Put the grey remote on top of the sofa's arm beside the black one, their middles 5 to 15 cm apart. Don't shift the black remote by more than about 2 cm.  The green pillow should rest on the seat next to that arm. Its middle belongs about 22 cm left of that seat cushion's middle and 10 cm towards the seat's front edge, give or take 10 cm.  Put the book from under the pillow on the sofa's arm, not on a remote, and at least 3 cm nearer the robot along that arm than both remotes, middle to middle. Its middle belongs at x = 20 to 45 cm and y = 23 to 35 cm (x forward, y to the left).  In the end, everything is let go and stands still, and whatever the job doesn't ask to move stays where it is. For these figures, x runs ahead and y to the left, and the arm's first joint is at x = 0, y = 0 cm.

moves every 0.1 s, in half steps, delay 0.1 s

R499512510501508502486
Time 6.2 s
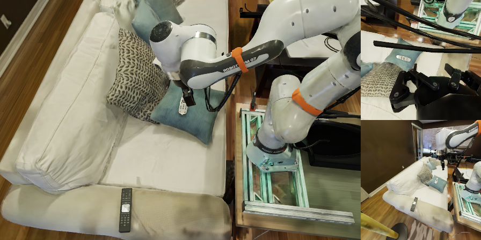C556 R512692408528595516511513402085e608595379

R498524520503514505487
R497548539506528508488
R497566555507540510500
R497588574511552513500
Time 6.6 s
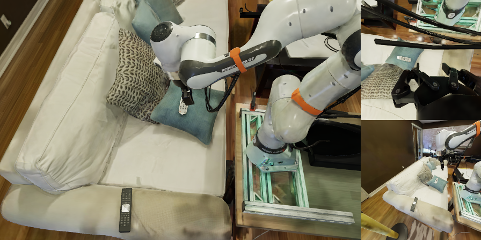C556 R512696411526595514500515401072e605594380

R498602587513560514500
R498610593514564516500
R498612595516566517500
R498612595516568515500
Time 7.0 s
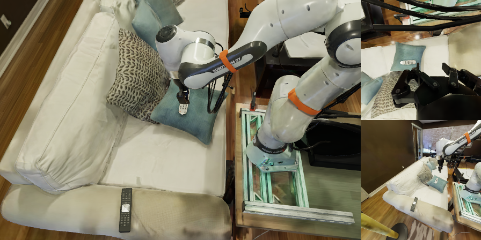C556 R511711424522597512469519407072e597593381

R498612593516568515500
R496612593515568515500
R496612594514568516500
R496614594514568516500
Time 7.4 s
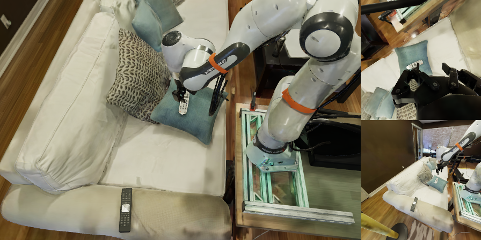C556 R510727437517598511437520425072e585594387

R496614594516568517500
R496614594515568515500
R493614596515568515500
R488612599515568515500
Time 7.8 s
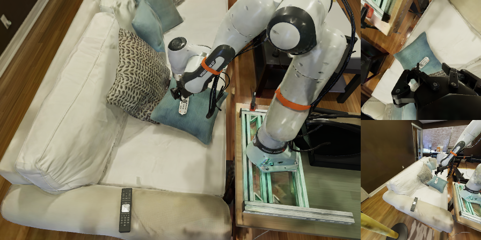C556 R510744450512598513413516453072e571597396

R487614602515568515500
R487616602515568515500
R489618603515566515500
R489610595513562514500
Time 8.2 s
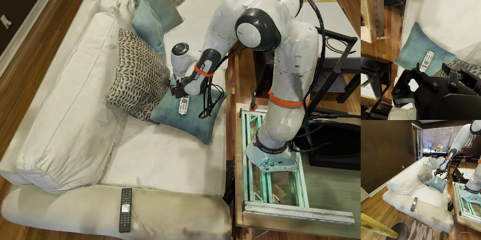C556 R509759464508598516401510487072e556606406

R490602587511556512500
R488582569509546511500
R488564557508538509500
R491540537505524505500
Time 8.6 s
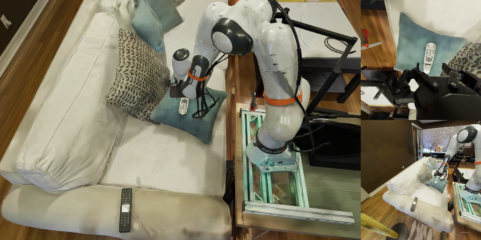C556 R508772474507598519401504511072e545615413

R493520523503514503500
R496506513501508502500
R500500508501506502500
R500498506
